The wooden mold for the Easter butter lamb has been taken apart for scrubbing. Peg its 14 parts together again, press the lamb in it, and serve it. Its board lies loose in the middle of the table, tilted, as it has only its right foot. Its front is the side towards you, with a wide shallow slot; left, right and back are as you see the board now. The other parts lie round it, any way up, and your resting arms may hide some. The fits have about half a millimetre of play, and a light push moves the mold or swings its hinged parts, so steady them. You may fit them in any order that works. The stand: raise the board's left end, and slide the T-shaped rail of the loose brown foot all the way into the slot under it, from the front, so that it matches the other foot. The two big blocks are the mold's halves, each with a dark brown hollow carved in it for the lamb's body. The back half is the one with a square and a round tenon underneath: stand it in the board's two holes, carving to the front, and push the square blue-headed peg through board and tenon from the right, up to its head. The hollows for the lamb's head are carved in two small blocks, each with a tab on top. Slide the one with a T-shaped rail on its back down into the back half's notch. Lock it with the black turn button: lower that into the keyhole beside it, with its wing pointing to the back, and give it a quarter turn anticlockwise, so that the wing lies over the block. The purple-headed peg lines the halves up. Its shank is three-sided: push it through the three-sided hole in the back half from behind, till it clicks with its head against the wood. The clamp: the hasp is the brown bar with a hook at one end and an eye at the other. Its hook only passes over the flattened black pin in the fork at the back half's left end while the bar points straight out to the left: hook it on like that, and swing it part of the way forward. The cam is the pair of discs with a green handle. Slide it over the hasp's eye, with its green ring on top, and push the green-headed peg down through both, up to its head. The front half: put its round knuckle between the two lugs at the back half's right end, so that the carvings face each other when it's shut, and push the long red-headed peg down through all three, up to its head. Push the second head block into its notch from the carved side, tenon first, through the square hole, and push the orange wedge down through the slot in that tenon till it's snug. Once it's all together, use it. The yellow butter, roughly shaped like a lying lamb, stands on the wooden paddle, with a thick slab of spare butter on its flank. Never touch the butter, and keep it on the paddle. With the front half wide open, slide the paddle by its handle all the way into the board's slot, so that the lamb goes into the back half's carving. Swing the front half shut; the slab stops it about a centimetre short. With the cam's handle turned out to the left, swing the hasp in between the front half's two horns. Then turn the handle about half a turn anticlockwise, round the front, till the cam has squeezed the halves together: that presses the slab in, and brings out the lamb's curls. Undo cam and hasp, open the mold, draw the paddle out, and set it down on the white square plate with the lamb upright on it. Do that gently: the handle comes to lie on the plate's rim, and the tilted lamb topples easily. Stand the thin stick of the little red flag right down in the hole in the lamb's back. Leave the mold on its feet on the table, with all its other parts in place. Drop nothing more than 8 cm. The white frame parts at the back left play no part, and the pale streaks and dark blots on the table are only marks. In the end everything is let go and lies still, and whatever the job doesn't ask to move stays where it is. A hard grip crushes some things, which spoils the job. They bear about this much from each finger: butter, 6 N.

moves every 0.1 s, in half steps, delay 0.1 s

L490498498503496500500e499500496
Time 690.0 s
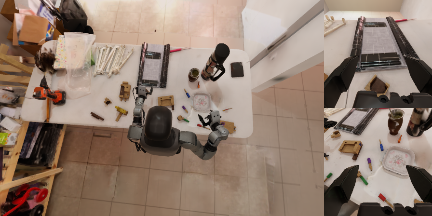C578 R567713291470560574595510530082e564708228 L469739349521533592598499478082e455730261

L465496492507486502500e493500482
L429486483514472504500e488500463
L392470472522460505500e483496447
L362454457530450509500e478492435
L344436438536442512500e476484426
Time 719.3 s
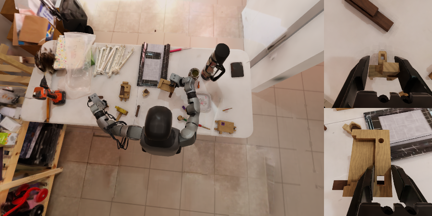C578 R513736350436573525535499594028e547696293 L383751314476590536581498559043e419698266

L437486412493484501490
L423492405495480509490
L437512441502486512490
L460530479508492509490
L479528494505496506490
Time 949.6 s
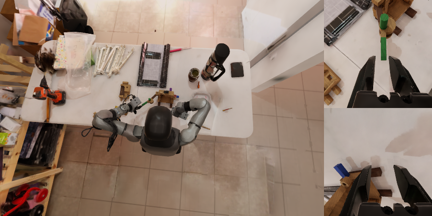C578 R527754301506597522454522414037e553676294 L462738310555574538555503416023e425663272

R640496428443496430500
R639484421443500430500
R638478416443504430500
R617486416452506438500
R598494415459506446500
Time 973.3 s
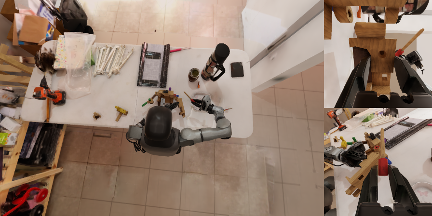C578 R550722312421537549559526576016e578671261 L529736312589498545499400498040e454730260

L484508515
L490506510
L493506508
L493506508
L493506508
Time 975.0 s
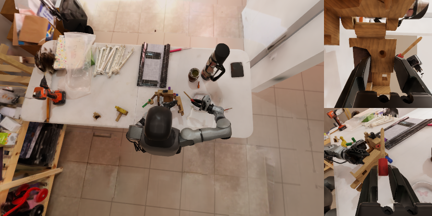C578 R550722312421537549559526576016e578671261 L527737316589500546500400499040e454730261

L493500513e515502496
L493502511
L494502505
L495502504
L497500503
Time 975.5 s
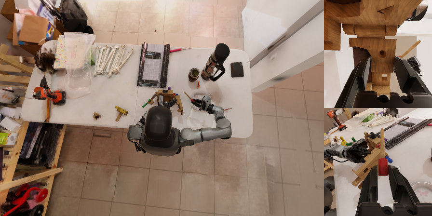C578 R550722312421537549559526576016e578671261 L526737317589499546500400499040e456730261

L497500503
hold
hold
hold
R500486503514490489490
R499470508528478477490
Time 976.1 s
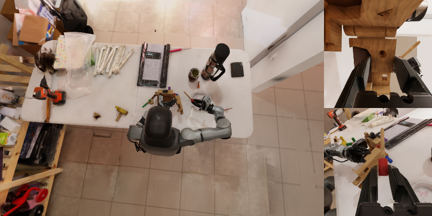C578 R550721313421537549559525577016e578671261 L526737317588500547500400499040e456730261

R496458511542466463490
R492454509547460457490
R487460503549458453490
R483464501548456454490
R477472498548452454490
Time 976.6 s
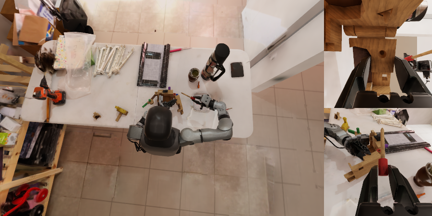C578 R548713314420545540537485591016e577668260 L526737317588500547500400499040e456730261

R473476496546450455490
R471482493547450457490
R468486492546448458490
R465490492547446459490
R464492493547446459490
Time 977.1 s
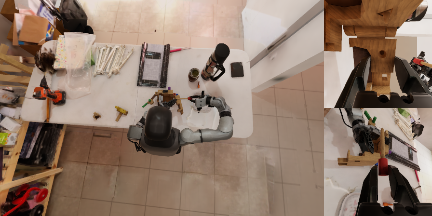C578 R543709312425559529491448585016e576666260 L526737317588500547500400499040e456730261

R462496495548446461490
R462498497548446461490
R463498502549446463490
R465498505551446464490
R467494514554448464490e499504511
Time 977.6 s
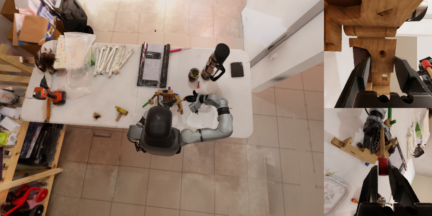C578 R536709312434571524446432550016e576664262 L526737317588500547500400499040e456730261

R470492520556450465490e499506511
R470482532563454467490
R469474541566454467490
R470476542564456468490
R470474545564456468490
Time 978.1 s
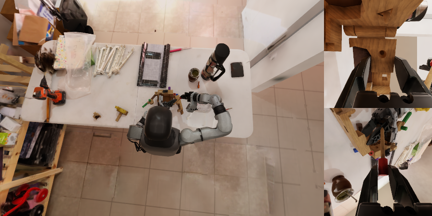C578 R531709316443576532420441497016e575664265 L526737317588500547500400499040e456730261

R471476547565456466490
R468476546563456464490
R470486545559454462490
R470494542557454459490
R479506535546460458490
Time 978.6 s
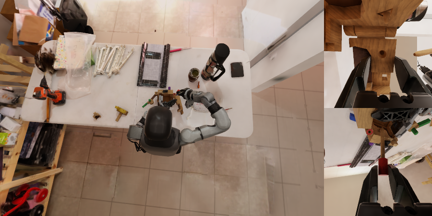C578 R525707325449574544418474450016e573665270 L526737317588500547500400499040e456730261

R483512527537466463490
R489506519522480477490e494514521
R494498512512492490490e498510510
R496488508509498498490
R496484508507498499490
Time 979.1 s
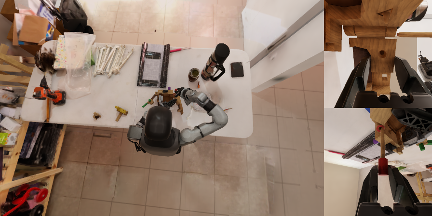C578 R522711328455576548426498433016e572667274 L526737317588500547500400499040e456730261

R495486507507498499490
R495488507507498499490
R497490505
R495492504
R497496503
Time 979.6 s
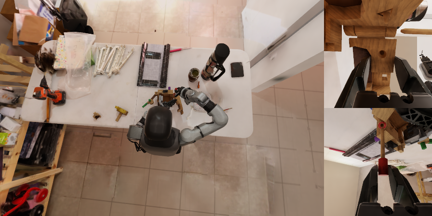C578 R522710329455574549426500433016e572667274 L526737317588500547500400499040e456730261

hold
hold
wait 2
R500508497497500500490
R502514496495500497490
R502514496
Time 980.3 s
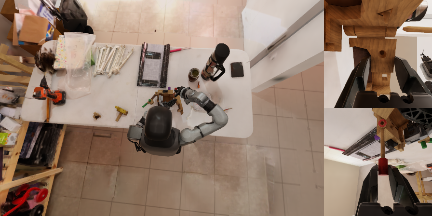C578 R521709329455574550427501432016e572667275 L526737317588500547500400499040e456730261

R506512498
R507508499
R506506498
R504506499
R503506497
R504504499
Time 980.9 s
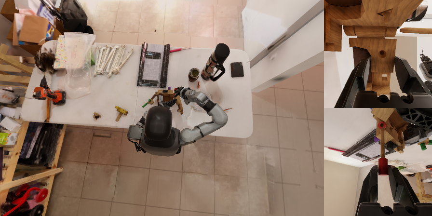C578 R521710329456575549427501432016e571667275 L526737317588500547500400499040e456730261

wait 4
R500502500
R499502498
R499504498
R499506498
R497506500
R497506500
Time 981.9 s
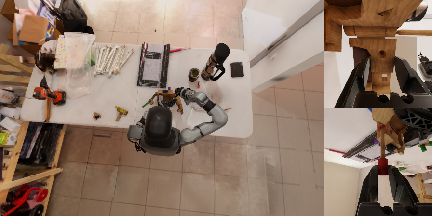C578 R522712329456576548426500433016e572667275 L526737317588500547500400499040e456730261

R498508501
R497508500
R497508500
R497510500
R496510501
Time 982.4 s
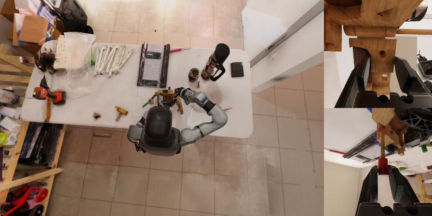C578 R522713329456575549426500433016e572668275 L526737317588500547500400499040e456730261

R497510500500498500506
R497510500
R500510500
R500510500
R499510498
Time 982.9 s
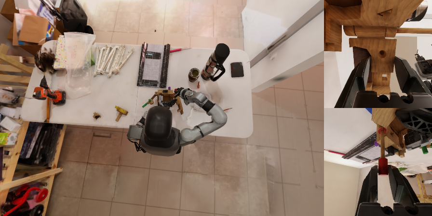C578 R522715329456575548426500433016e572669275 L526737317588500547500400499040e456730261

R499508498
R497508500
R497510500
R499510498
R499510498
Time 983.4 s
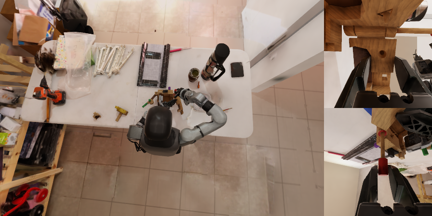C578 R522716329456575548426500433016e572669276 L526737317588500547500400499040e456730261

R499510498
R497508500
R497508500
R497508500
R497508500
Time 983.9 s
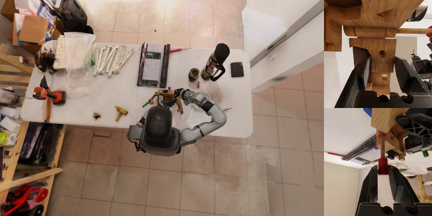C578 R522718329456576548426500433016e572670276 L526737318588500547500400499040e456730261

R497510500
R497510500
R497506500
R497506500
R497506500
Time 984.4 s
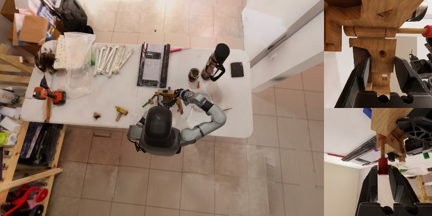C578 R522719329456576548426500433016e572671276 L526737318588500547500400499040e456730261

R497508500
R497508500
R497510500
R497506500
R497506500
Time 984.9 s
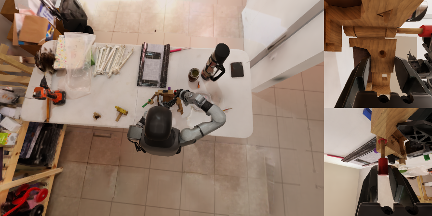C578 R522721329456576548426499433016e572672276 L526737318588500547500400499040e456730261

R497506500
R497508500
R497508500
R497510500
R497506500
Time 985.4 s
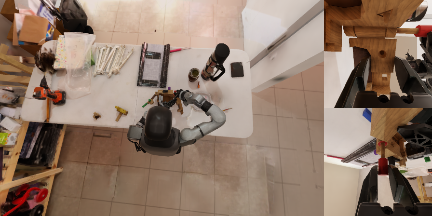C578 R522723329456576548426499433016e572673276 L526737318588500547500400499040e456730261

R497506500
R498506501
R497508500
R497508500
R498508501
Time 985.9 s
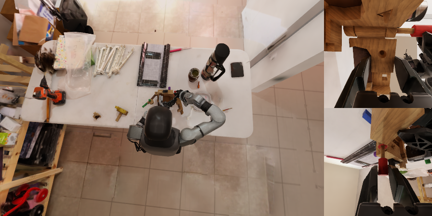C578 R522724329456576548426500432016e572673276 L526737318588500547500400499040e456730261

R498506501
R498506501
R497506500
R498508501
R498508501
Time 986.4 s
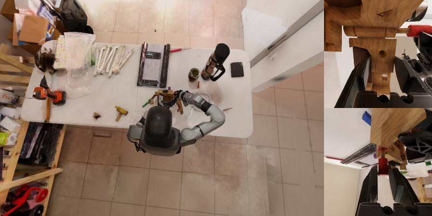C578 R522726329456576548426500432016e572674277 L526737318588500547500400499040e456730261

R498508501
R498506501
R498506501
R498506501
R498508501
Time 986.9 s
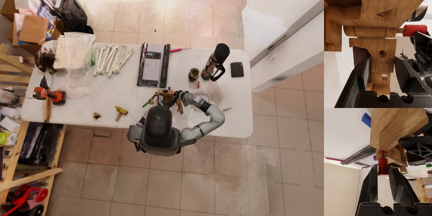C578 R522727329455576548426499432016e572675277 L526737318588500547500400499040e456730261

R498508501
R498508501
R498506501
R498508501
R498508501
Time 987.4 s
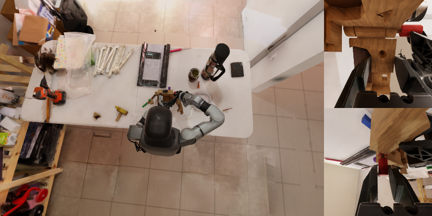C578 R522729329455576548426500432016e572676277 L526737318588500547500400499040e456730261

R498510501
R498510501
R498510501
R498506501
R498506501503500500490
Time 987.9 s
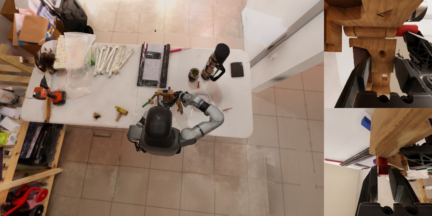C578 R522731329455576548426499432016e572677277 L526737318588500547500400499040e456730261

R498508501
R498510501
R500512500
R500514500
R500500500500500500490
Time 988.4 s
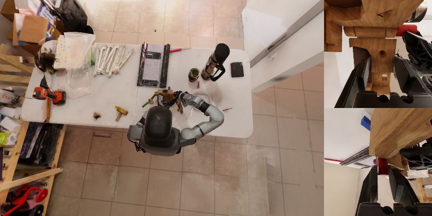C578 R521731330454574549427499432016e572677277 L526737318588500548501400499040e456730261

L503500497
L502500496
hold
R500498503502500499514 L503500497499502498514
R500496503502500499513 L502500499499502498513
R497492505500500500509 L500502503498498501509
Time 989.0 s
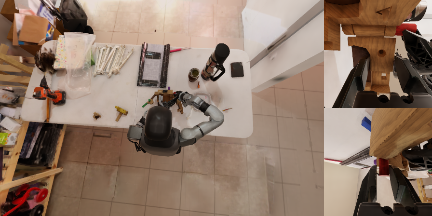C578 R522731330455575549426500432023e572677277 L526736317589499546499400499047e456730261

R494488505 L497506505
R502474493 L476506496
R512460480 L458506483
R515452475 L451504475e479496461
R513452474 L451496481e484496461
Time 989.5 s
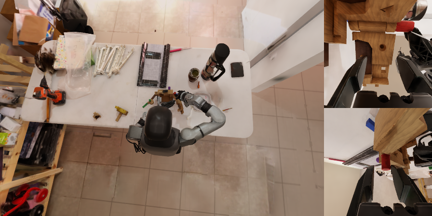C578 R525727329457575550425501434028e573675275 L522737314589500546500400500051e453730258

R501470482 L467498491
R491486489 L482500499
R488494494 L493502503
R490494498 L494504502
R490494498 L494504502
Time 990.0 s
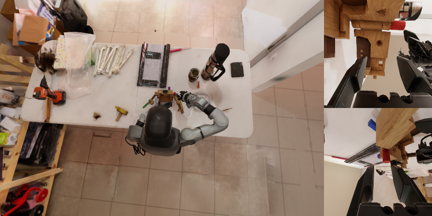C578 R527723326457575550425501433028e575671271 L518736312589499546499400499051e452729254

R492494499 L494506502
R493496498 L495506504
R494498499 L497504503
L498504501
hold
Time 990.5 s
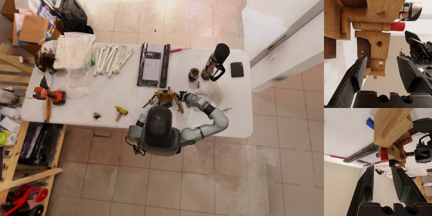C578 R526722326455575549426500433028e574671271 L518736313588499547500400499051e452729254

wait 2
L492462512513498494500
L482424525530498489500
L475378539546496481500
L470358545552496476500
L466346528557496475490
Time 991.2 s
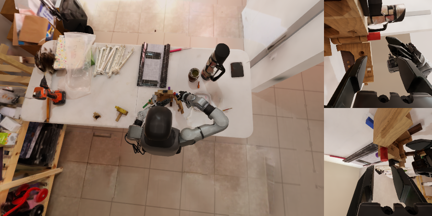C578 R526722326455574549426500433028e574671271 L514723318587485547494402480051e450729258

L460344511559498478490e499496537
L458344490563500480494e496494534
L455346480567502481500
L453354458571502486500
L453356443574502489500
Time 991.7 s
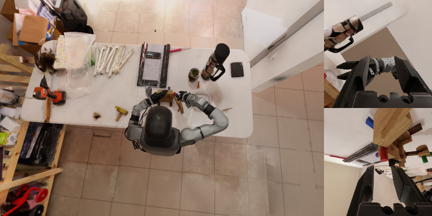C578 R526722326455574549426500433028e574671271 L506690318583454532481424438042e448727266

L455386431575502504500
L456412430574498518500
L457486478539486538500
L456542525509472549500e446468490
L448586566480462552500e453474474
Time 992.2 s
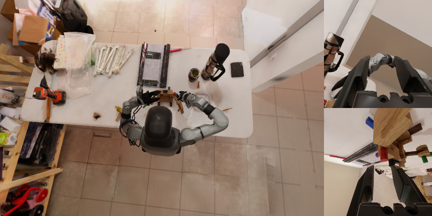C578 R526722326455574549426500433028e574671271 L498673308588454510488457410042e438721273

L437600584469456551500
L421604587465452546500
L412600582464452542500
L396594574467450539500
L385588568470448540500
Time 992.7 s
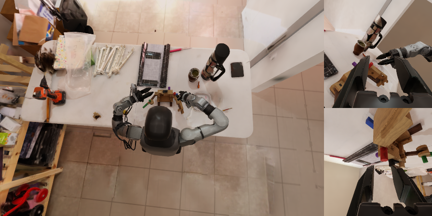C578 R526722326455574549426500433028e574671271 L483698324588500547538442428042e428714265

L372578558473446537500
L364568551476446537500e486482486
L352554543481444536500e487484484
L344546533482444535500
L337538518486444534500
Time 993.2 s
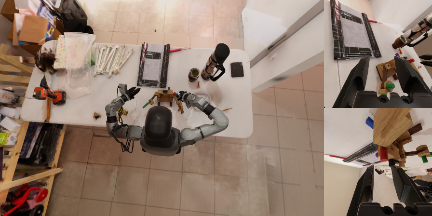C578 R526722326455574549426500433028e574671271 L455717335559535572576447463042e424710260

L337530509490444532500
L337526496490442529500
L337522486491442528500
L340524468490444526500
L344528457489444524500
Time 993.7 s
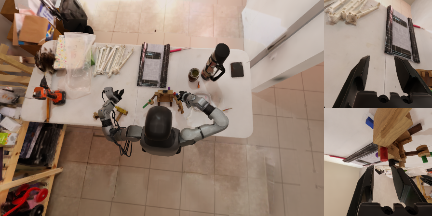C578 R526722326455574549426500433028e574671271 L426726334522553582592462500042e422707255

L353530439488446523500
L360532428485448523500
L370532412483452524500
L376532405482454522500
L386528394481456521500
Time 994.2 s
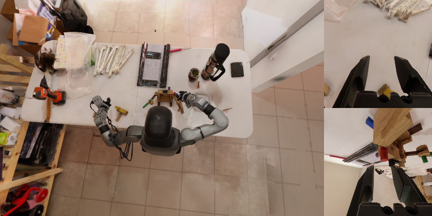C578 R526722326455574549426500433028e574671271 L394737318479566573589482542042e423707246

L394522388481456521500
L411516397482462519500
L424510410485468517500
L449500446492482512500
L470494473496490508500
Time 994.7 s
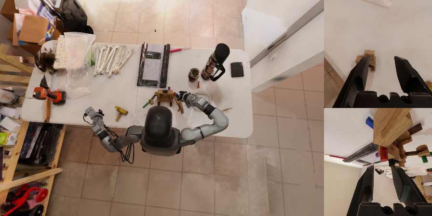C578 R526722326455574549426500433028e574671271 L377745297455571554576499565042e425706239

L481488489499496506500
L487488493501496504500
L487488493
L488488494
L491492495
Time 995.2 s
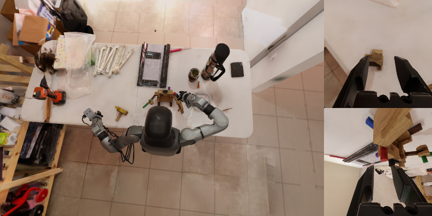C578 R526722326455574549426500433028e574671271 L375745295453571552574500567042e425706238

L493494498
L496496498
hold
hold
hold
